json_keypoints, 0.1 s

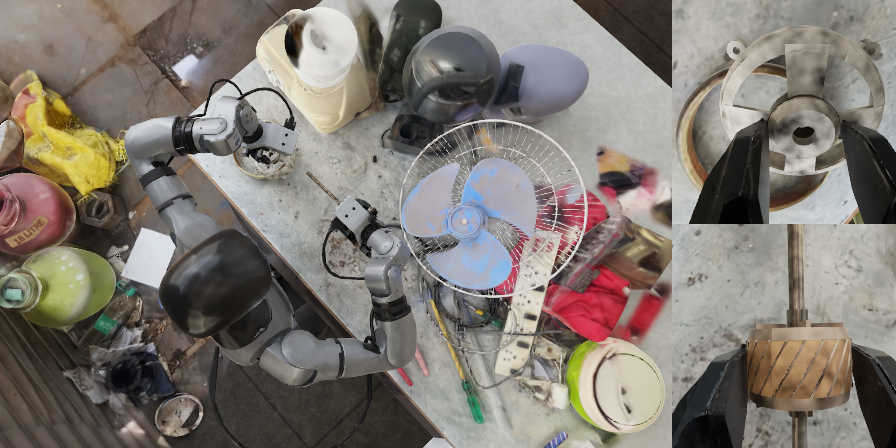R 266 8 87, 5 71 -70, 99 7 13, 50. L 222 216 101, 10 -22 -97, -84 -53 4, 36. Camera 150 -93 938, 9 11 -99, 75 -66 -1
{"right": {"points": [260.5, -77.0, 171.8, 231.4, 5.8, 82.8, 300.5, 10.7, 92.1]}, "left": {"points": [211.1, 242.0, 217.5, 198.9, 200.9, 102.0, 246.0, 230.7, 100.0]}}

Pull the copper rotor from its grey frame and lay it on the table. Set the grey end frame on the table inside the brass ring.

{"right": {"points": [268.7, -52.0, 167.6, 250.3, 25.0, 73.4, 305.0, 26.0, 79.5]}, "left": {"points": [215.4, 258.5, 215.0, 209.2, 231.2, 96.7, 241.4, 254.1, 96.3]}}
